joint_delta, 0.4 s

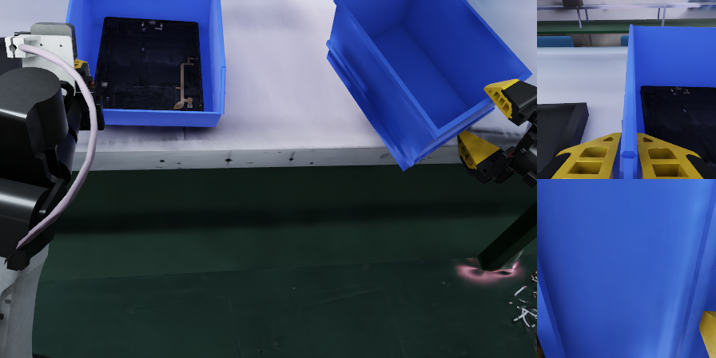R joints 24 75 111 -39 -6 90, 319 -238 569, 86 50 -5, -4 -3 -100, 89. L joints -17 96 147 -60 -16 -2, 384 334 591, 99 0 -14, 0 -100 0, 7. Camera -123 194 1074, 55 -17 -82, -12 -98 13

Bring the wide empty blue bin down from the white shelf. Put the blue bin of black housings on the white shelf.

R539450461493445501483 L500461411540499490493
